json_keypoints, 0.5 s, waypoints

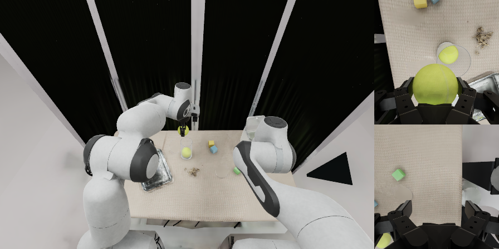R 321 -244 295, -3 0 -100, -100 0 3, 85. L 623 81 217, 2 2 -100, -100 1 -2, 64. Camera -89 10 1057, 67 4 -74, 6 -100 -1
{"right": {"points": [324.7, -244.2, 414.8, 373.9, -243.9, 293.5, 269.0, -243.7, 296.2]}, "left": {"points": [621.2, 78.3, 336.8, 581.4, 81.3, 216.1, 665.2, 80.9, 217.5]}}

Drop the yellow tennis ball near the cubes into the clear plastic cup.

{"left": {"points": [591.0, 64.6, 340.5, 560.6, 64.8, 220.7, 620.3, 64.5, 220.4]}}
